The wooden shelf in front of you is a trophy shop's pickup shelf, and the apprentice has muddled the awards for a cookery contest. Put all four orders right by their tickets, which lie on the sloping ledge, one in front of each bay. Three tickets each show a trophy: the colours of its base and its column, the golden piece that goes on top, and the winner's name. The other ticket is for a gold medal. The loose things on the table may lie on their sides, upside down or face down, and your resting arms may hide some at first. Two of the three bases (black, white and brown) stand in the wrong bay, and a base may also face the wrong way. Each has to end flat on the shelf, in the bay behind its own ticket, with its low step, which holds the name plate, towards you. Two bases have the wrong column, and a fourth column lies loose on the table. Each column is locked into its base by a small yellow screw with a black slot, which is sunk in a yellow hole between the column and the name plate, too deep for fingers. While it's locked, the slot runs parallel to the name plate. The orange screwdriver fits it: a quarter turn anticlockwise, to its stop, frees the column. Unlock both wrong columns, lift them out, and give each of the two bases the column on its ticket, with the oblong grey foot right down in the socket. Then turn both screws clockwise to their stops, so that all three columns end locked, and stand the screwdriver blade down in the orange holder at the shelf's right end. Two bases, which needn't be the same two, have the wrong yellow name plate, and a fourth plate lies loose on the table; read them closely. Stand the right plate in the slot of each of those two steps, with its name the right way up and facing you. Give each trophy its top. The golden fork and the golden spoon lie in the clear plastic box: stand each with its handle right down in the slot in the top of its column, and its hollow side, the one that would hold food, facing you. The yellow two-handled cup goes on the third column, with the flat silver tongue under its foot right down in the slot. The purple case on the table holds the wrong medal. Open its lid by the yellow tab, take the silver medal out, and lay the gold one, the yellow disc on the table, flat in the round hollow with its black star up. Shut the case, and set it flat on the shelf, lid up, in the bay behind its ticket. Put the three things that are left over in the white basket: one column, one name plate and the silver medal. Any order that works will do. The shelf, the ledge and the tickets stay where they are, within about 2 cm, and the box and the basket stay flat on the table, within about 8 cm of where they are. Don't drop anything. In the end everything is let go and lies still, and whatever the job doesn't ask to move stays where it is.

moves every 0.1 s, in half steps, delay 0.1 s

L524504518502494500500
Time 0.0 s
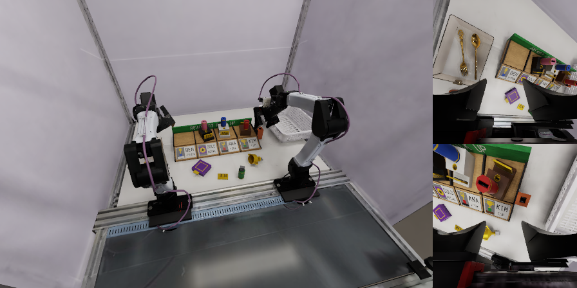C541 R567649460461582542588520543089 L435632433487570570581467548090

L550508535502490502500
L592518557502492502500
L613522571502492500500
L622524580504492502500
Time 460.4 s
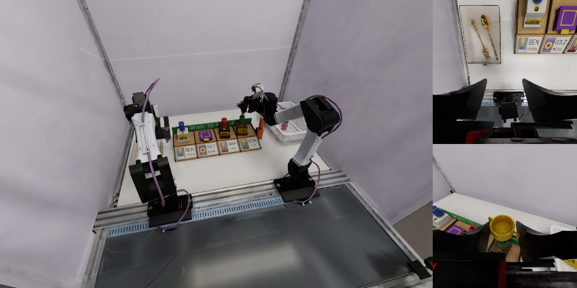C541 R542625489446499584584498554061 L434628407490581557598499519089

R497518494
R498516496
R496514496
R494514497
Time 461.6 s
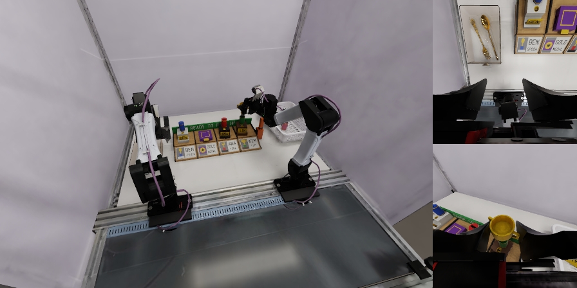C541 R542628489445499583583499555061 L434628407490581557598499519089

hold
R500502500
R500506502
R500510502
R500512502
R500512502
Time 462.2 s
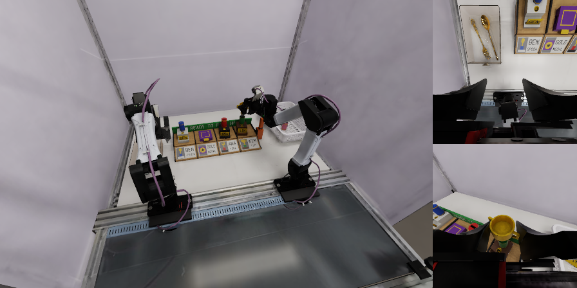C541 R542629489445499583583499555061 L434628407490581557598499519089

R500510502
R500518500
R500522500
R500524500
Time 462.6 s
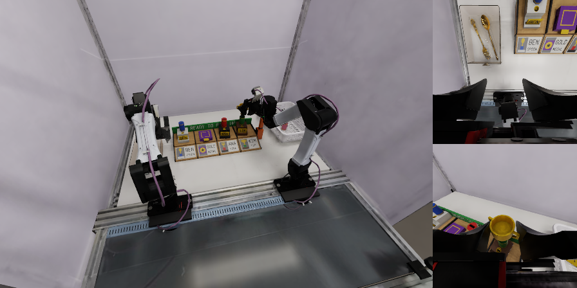C541 R542631489445499583583499555061 L434628407490581557598499519089

R500526502
R502516500
R502506500
hold
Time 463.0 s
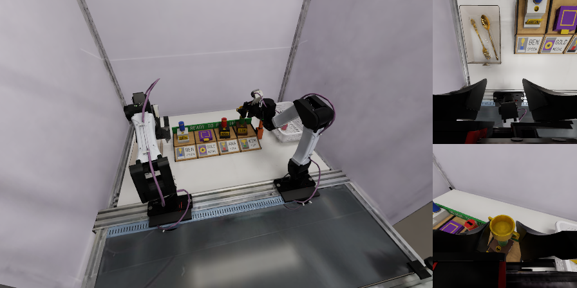C541 R542634489445500583583499555061 L434628407490581557598499519089

hold
hold
R500498500502502500528 L484518520494496499460
R500498500502502500528 L468536541490492497460
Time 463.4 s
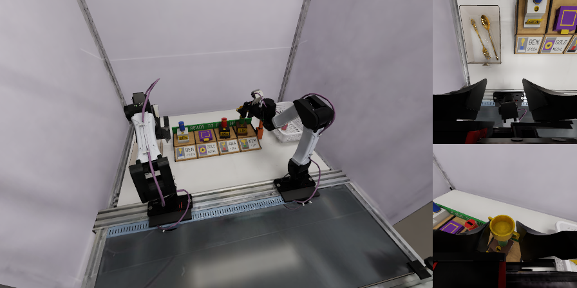C541 R542634489445499583583499555061 L434628407490582557598499519084

R500500500502500500528 L450564563479486492460
R502506500 L439584576473482491471
R514514479496500496500 L433594577469478489475
R526520455493500495500 L433588577471478491487
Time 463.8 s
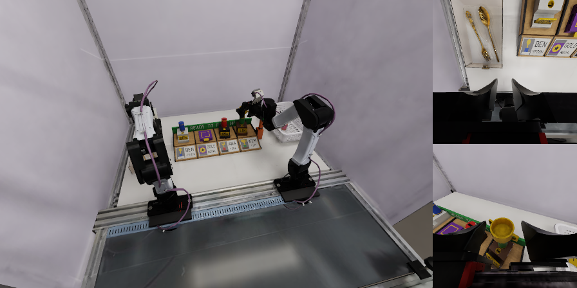C541 R542633489445497583583499555088 L428639415492590544597497523029

R542530438485502491500 L435576575473478493500
R552522433481504492500 L437574572473478493500
R556516434471508487500 L440576564471478491500
R558526434460510482500 L443574556471480491500
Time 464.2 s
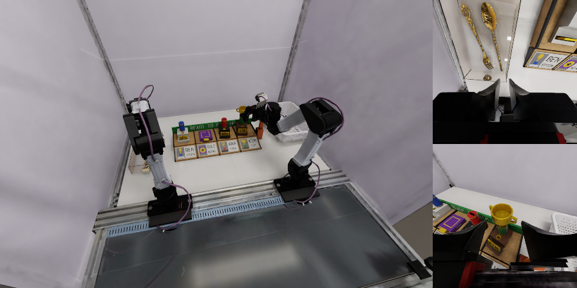C541 R549635480447503585585499553088 L418655429495597525594497533022

R561532430452512479500 L448566547473480493500
R567538425446514477500 L455558537475482492500
R575540422441518476500 L468544521477486492500
R577530422439518476500 L475536512479488492500
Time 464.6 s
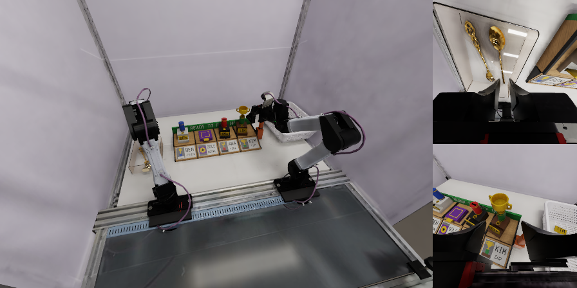C541 R556634471451517585587502550088 L411664439496599516592497539022

R580518418439520476500 L484524498481490494500
R584514409437522476500 L489516489483492494500
R589516399433522474500 L494512482485492495500
R592516389429522473500 L494510482485492495500
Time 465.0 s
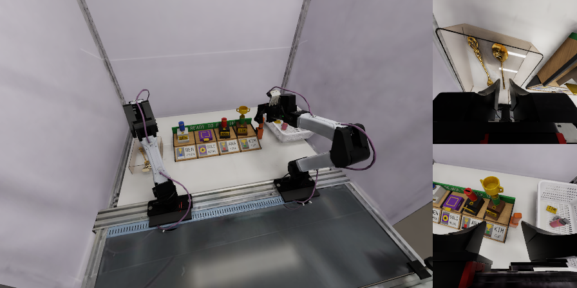C541 R568632461462542582591504541088 L408668444497599511591498542022

R595510384429522473500 L496508478487494495500
R597506380431522473500 L498506478487494495500
R589502387437520474500 L499504474489496495500
R584500393443518475500 L500502476490496497500
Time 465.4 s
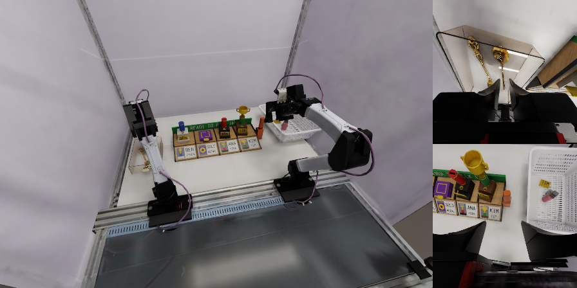C541 R581629449476565572596505528088 L407669444497599510590498543022

R567502409452514479500 L502502476492496497500
R557502424458510480500 L502502476492496497500
R542500440466506485500 L502502478492496497500
R534496453475504486500 L502502482492498497500
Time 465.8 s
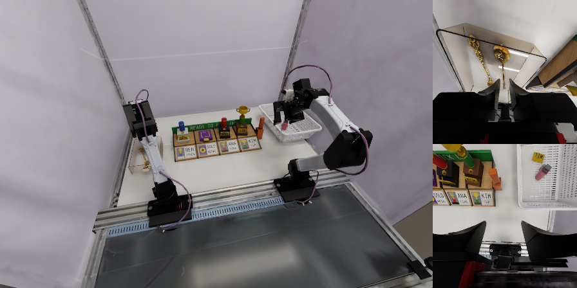C541 R589628441485578561598503520088 L407669443498600508590498544022

R523496464481502490500 L503502488
R515496470487500491500 L503502494
R512496477489500493500
R510496479491500495500
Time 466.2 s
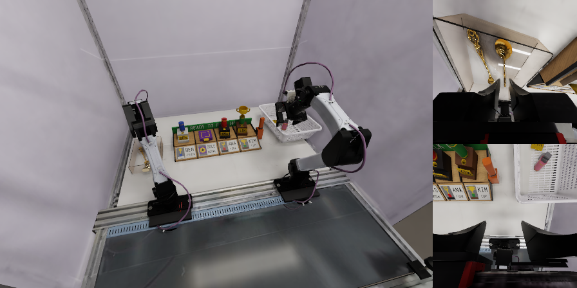C541 R591628439488581557598502518088 L407669441499600505589499545022

R508494481493498495500 L498502504
R508492483493498495500 L498502504
R507494485495498494500
R507498489 L498498504
